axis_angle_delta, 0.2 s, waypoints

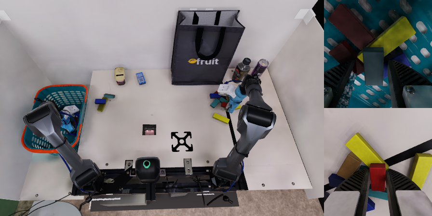R 357 -392 30, 11 7 -99, -88 47 -6, 26. L 309 502 -113, 0 0 -100, -71 -71 0, 44. Camera -158 -3 931, 49 -3 -87, -3 -100 2

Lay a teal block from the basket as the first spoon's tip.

right position: -0.1 1.2 2.5; rotation: 0.09 0.04 -1.00 3.8; gripper: 0.0
left position: -0.7 -0.1 -0.3; rotation: -0.66 0.63 0.41 0.9; gripper: 0.0
